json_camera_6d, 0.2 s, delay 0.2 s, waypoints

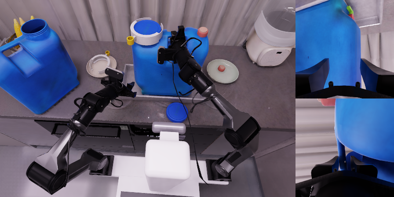R 110 -265 720, -16 -78 61, -1 62 79, 25. L -96 -73 765, 40 -40 82, -89 -38 24, 53. Camera 857, -1 -52 -85
{"right": {"position": [0.110, -0.265, 0.720], "rotation": [0.987, -0.121, 0.108, -0.011, 0.617, 0.787], "gripper": 0.025}, "left": {"position": [-0.096, -0.073, 0.765], "rotation": [-0.216, 0.832, 0.511, -0.892, -0.380, 0.243], "gripper": 0.053}}

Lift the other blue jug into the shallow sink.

{"right": {"position": [0.115, -0.262, 0.732], "rotation": [0.992, -0.088, 0.088, -0.011, 0.639, 0.769], "gripper": 0.062}, "left": {"position": [-0.096, -0.074, 0.764], "rotation": [-0.223, 0.826, 0.517, -0.891, -0.388, 0.236], "gripper": 0.053}}
